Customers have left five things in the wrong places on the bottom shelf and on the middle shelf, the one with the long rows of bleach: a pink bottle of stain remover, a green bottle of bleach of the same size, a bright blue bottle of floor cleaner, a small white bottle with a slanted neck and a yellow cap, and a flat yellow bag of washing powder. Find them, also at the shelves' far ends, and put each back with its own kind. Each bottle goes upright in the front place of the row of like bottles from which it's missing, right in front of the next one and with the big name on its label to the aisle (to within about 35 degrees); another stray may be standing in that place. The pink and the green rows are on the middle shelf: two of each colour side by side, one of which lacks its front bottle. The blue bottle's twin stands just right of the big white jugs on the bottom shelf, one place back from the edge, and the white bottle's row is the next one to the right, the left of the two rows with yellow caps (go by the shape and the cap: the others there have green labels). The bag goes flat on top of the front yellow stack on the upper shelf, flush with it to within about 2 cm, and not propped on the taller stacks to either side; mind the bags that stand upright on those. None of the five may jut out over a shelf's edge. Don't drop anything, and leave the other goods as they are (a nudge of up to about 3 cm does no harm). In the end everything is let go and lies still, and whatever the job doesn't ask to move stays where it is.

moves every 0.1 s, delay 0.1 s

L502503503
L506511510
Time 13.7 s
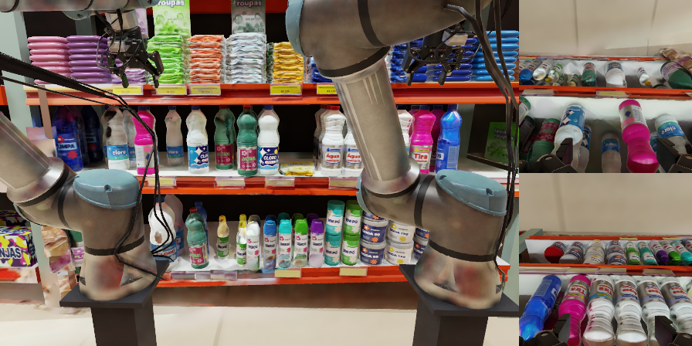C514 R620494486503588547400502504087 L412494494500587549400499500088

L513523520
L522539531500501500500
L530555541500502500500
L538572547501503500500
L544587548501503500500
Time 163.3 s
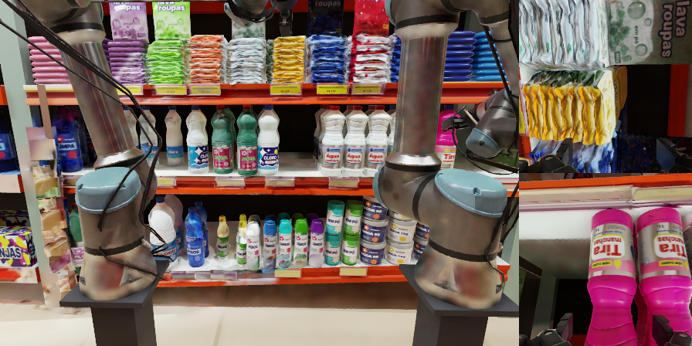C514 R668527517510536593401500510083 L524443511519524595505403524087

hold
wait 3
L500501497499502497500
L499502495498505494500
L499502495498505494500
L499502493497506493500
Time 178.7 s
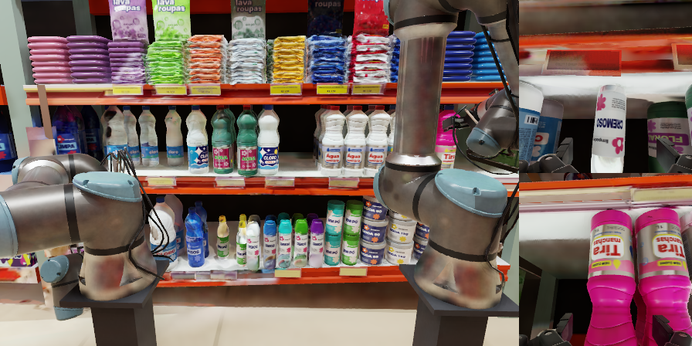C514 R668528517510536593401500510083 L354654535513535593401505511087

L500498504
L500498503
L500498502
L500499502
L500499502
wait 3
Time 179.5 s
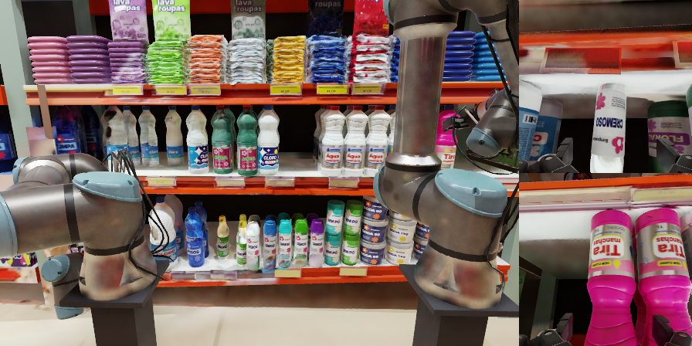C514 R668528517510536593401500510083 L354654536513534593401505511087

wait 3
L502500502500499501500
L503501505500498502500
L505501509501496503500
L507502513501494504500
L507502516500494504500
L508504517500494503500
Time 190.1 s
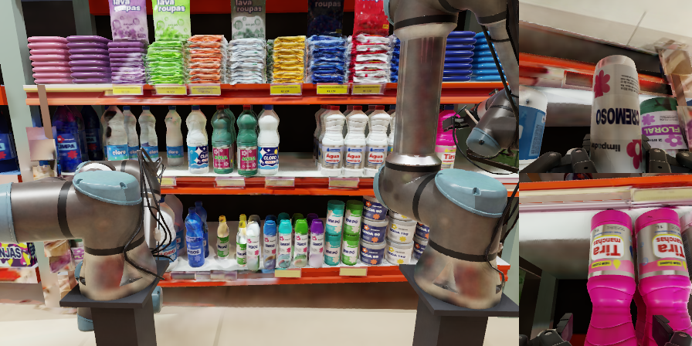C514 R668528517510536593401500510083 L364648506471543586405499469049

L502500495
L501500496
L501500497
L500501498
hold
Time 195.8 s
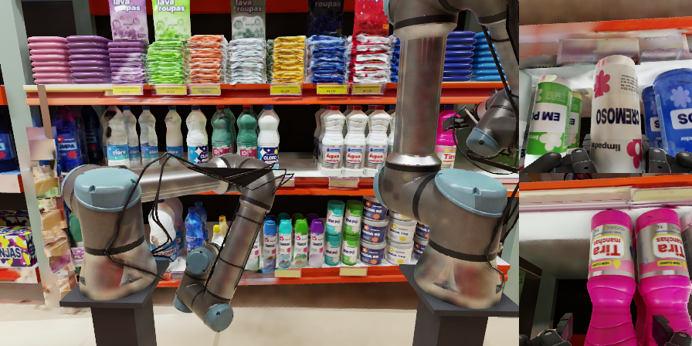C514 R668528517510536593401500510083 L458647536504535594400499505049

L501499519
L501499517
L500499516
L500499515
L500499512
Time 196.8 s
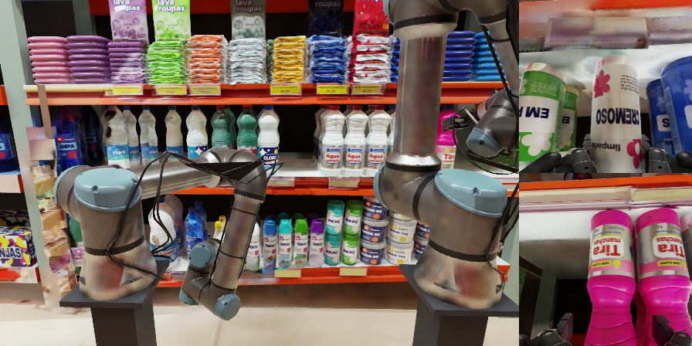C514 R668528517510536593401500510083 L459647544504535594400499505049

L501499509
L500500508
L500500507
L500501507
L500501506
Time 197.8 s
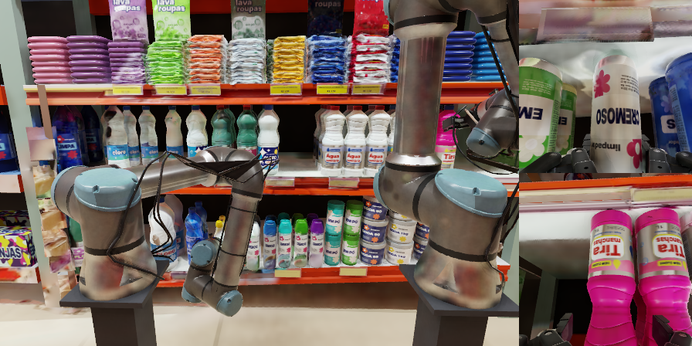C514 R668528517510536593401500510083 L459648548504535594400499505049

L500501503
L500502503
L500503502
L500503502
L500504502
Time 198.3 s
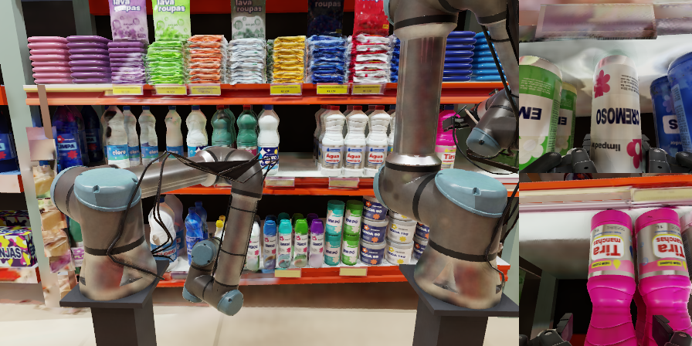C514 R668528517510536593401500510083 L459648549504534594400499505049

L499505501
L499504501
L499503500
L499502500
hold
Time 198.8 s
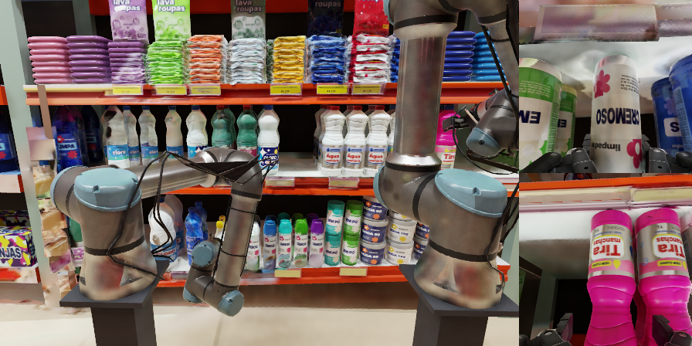C514 R668528517510536593401500510083 L459649549504534594400499505049

L499501499499500500514
L499501499499500500514
L499500499499500500514
L499500499500500500514
L500499500500500500512
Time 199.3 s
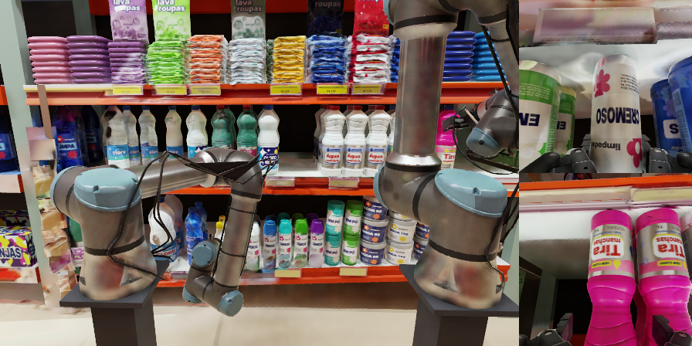C514 R668528517510536593401500510083 L459649549504535593400499505063

hold
L501499497
L501499494
L500499488
L500500484
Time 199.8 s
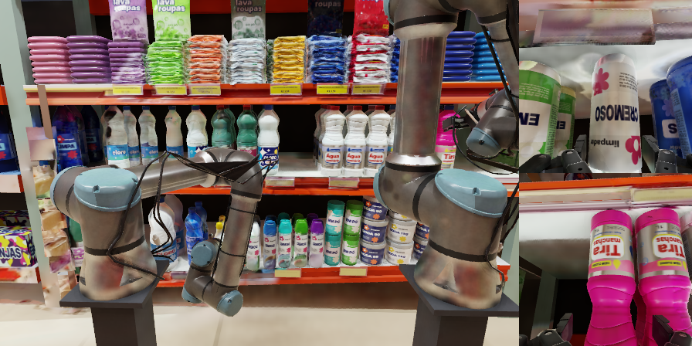C514 R668528517510536593401500510083 L459649548504535594400499505062

L500501480
L499502478
L499502477
L499502477
L499502477
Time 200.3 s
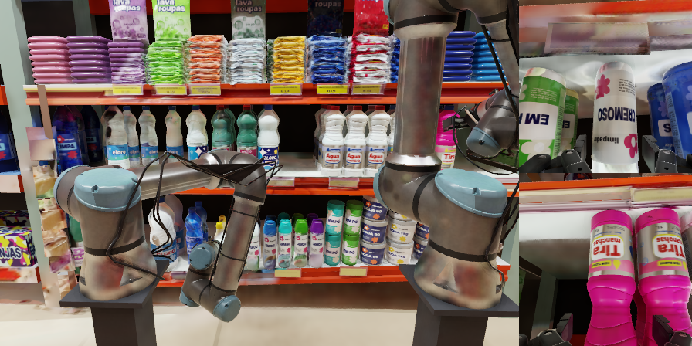C514 R668528517510536593401500510083 L459649542504535594400499505062

L499502477
L499502477
L499501476
L499501477500500500507
L498501478500500500507
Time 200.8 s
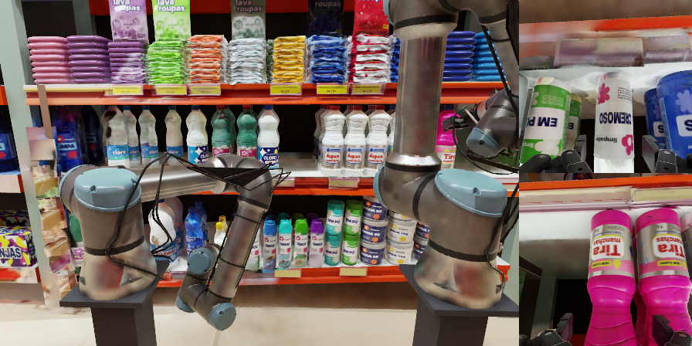C514 R668528517510536593401500510083 L459649536504535594400499505062

L499501482500500500507
L499501483500500500512
L499501484500500500506
L499501485500500501505
L499501488500500501505
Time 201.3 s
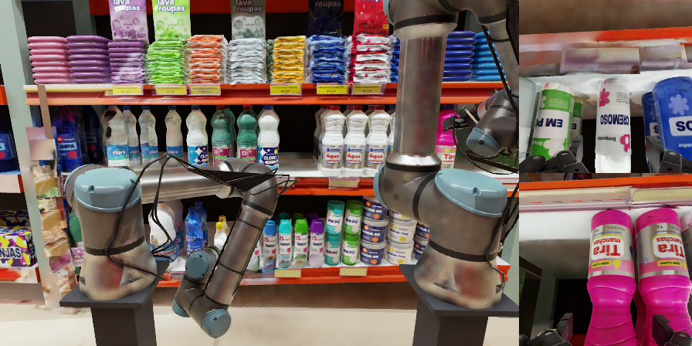C514 R668528517510536593401500510083 L458649531504535594400500505073

L499500489500500501506
L499499490500500500505
L499499490500500500505
L499498490500500500505
L499499491
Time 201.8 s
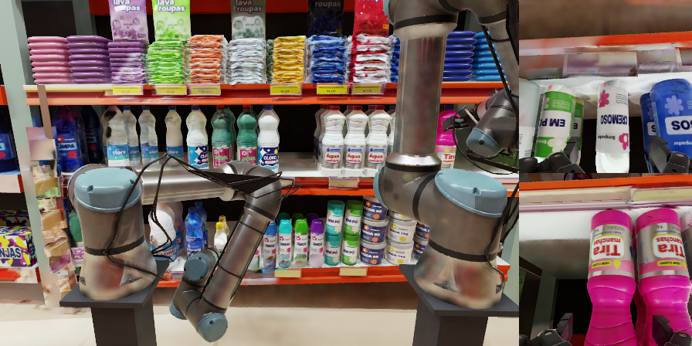C514 R668528517510536593401500510083 L458648528504535594400499505079

L499496489500500500505
L499494487500500500505
L499493486500500500508
L499492487500500500508
L499494490500500501505
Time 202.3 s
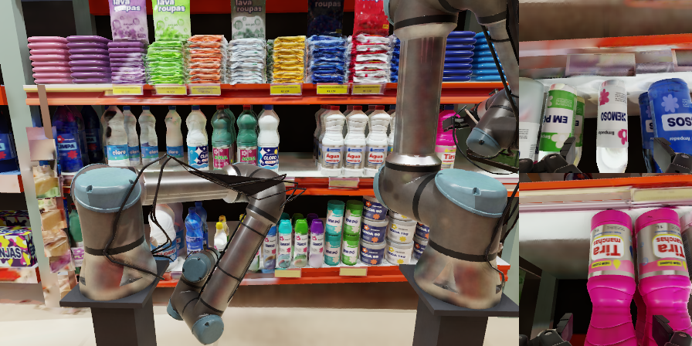C514 R668528517510536593401500510083 L458646524504535594400500505084

L499496493
L499499496
L500500498
hold
hold
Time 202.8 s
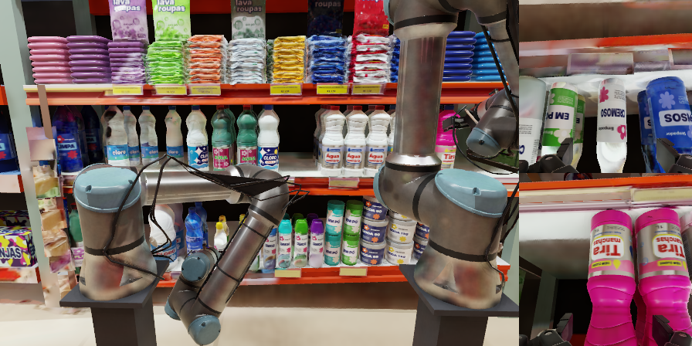C514 R668528517510536593401500510083 L458645523504535594400499505087

hold
hold
hold
hold
hold
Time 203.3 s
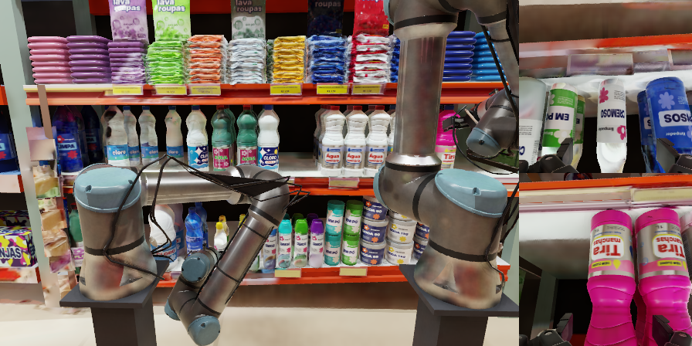C514 R668528517510536593401500510083 L458645522504535594400499505087

hold
hold
hold
hold
hold
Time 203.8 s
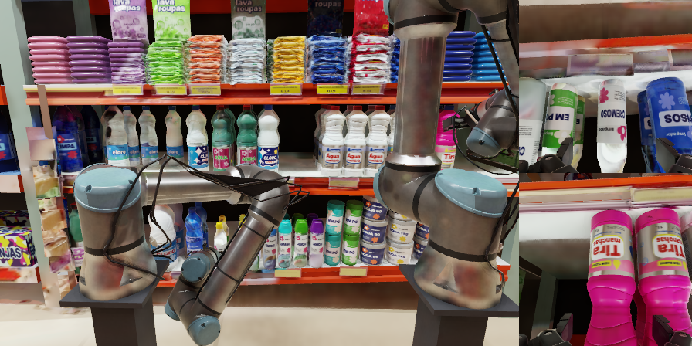C514 R668528517510536593401500510083 L458645523504535594400499505087

hold
hold
hold
hold
hold
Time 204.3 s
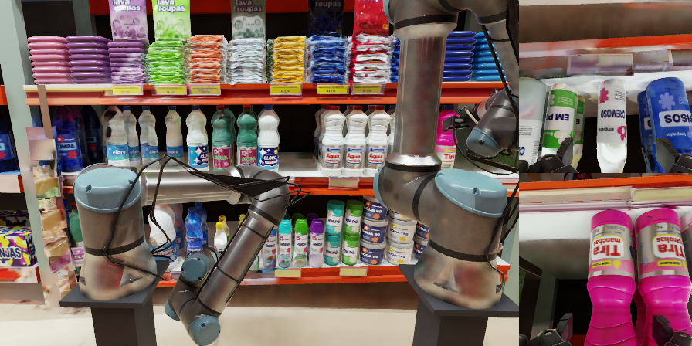C514 R668528517510536593401500510083 L458645523504535594400499505087

done
